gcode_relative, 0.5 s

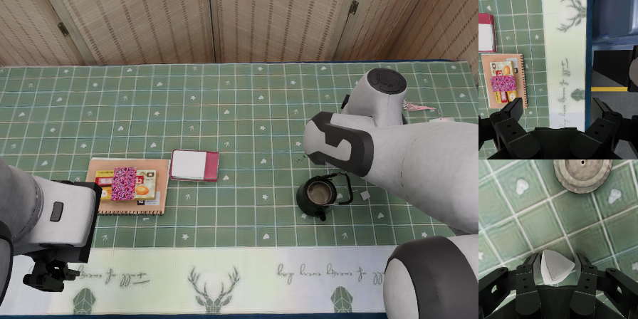R 622 -244 17, 0 2 -100, -37 -93 -1, 46. L 332 250 307, 0 0 -100, -100 0 0, 85. Camera 239 -6 853, 40 2 -91, 3 -100 -1

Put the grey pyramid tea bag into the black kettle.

T1 G91 G1 X0.4 Y-0.7 Z0.4 A-0.2 B0.0 C0.2 S32.4
